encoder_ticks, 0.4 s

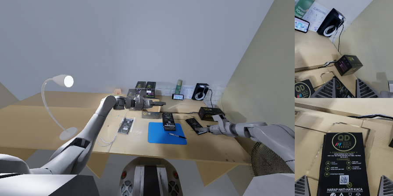R joints -94 -41 27 -113 24 -57 32, 342 -445 51, 63 17 -76, 24 -97 -1, 112. L joints 49 19 12 -99 -63 66 -18, 419 -102 244, 32 -91 -27, -60 -42 69, 31. Base. Camera -114 24 644, 84 0 -54, 0 -100 0
984,1579,2358,758,2319,1395,2412,112,2610,2260,2188,919,1335,2796,1843,31,0,0,2048

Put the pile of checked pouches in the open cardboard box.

984,1579,2358,759,2316,1397,2411,112,2580,2261,2204,955,1343,2780,1818,32,0,0,2048
